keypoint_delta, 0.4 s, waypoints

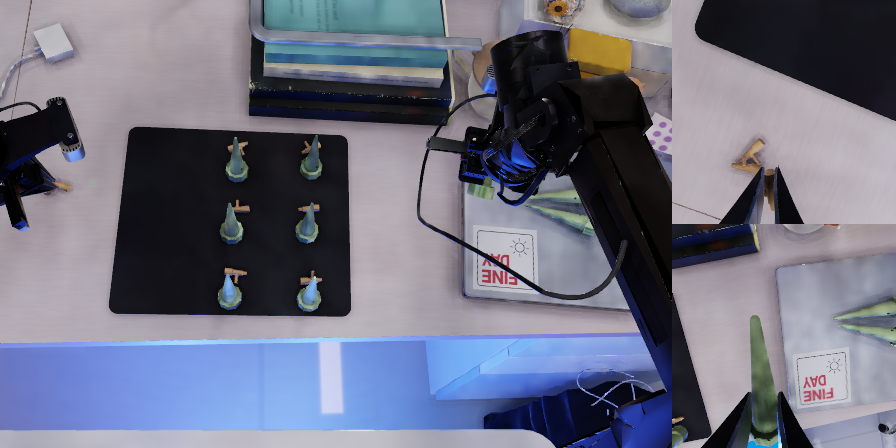R 252 685 356, 5 96 27, 99 -1 -16, 17. L -269 795 367, 38 92 14, 40 -3 -92, 7. Camera 849, 10 92 38, 99 -11 0

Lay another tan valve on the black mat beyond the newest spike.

R435490495525488531495488535 L491501512513492501520493489
